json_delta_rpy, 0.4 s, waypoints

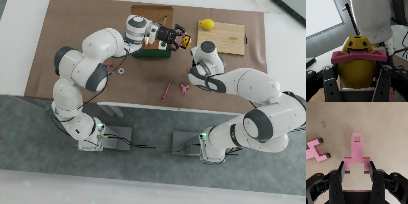R 378 -246 54, 5 -4 -100, 92 -39 6, 49. L 452 -152 276, -31 -95 0, -89 29 -34, 59. Camera -141 -8 1182, 26 1 -97, 8 -100 1

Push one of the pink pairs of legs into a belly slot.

{"right": {"position": {"x": 40.8, "y": -20.3, "z": 129.8}, "rotation": {"roll": -3.5, "pitch": -12.8, "yaw": 5.4}, "grip": 0.10}, "left": {"position": {"x": 0.0, "y": 0.0, "z": 0.1}, "rotation": {"roll": 0.0, "pitch": 0.0, "yaw": 0.1}, "grip": 0.22}}
